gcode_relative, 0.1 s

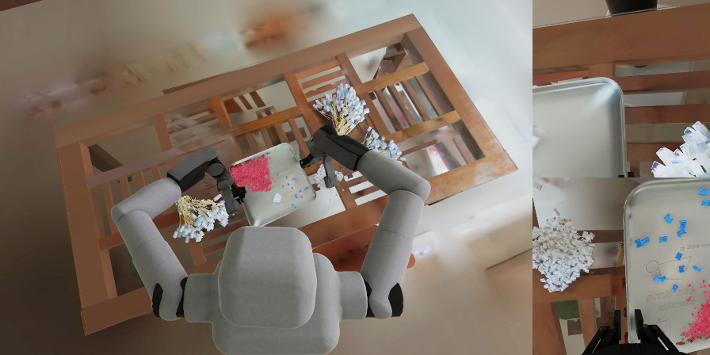R 485 -143 97, 1 20 -98, -35 92 18, 15. L 347 126 53, -28 -31 -91, -36 91 -20, 3. Camera 30 14 1274, 32 1 -95, 0 -100 -1

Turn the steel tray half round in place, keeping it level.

T1 G91 G1 X1.9 Y-8.7 Z1.2 A0.4 B-1.1 C-0.1 S16.1
T2 G91 G1 X-5.1 Y-2.4 Z0.6 A0.1 B-0.1 C2.6 S0.0
